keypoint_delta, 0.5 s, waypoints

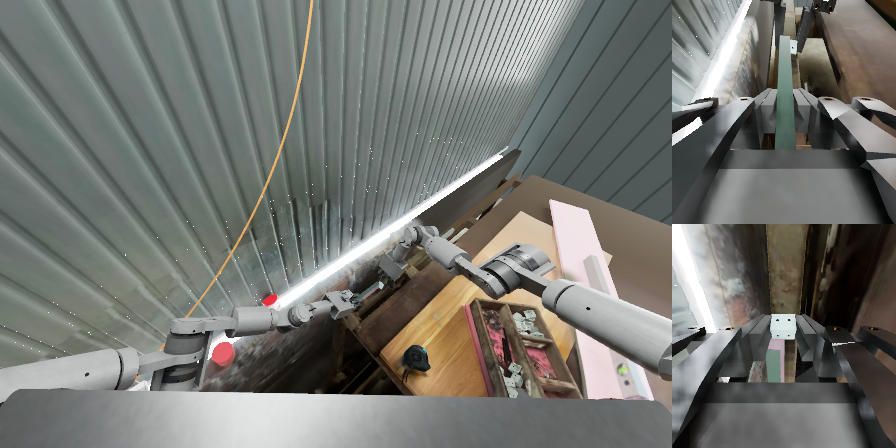R 218 913 568, -12 99 7, 63 13 -77, 27. L 103 901 485, 59 64 49, 64 0 -77, 16. Base. Camera 907, 1 69 72, 100 -1 0

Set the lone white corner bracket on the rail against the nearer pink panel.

R492502493500499522523503494 L500501500515499480484499518 B500500500
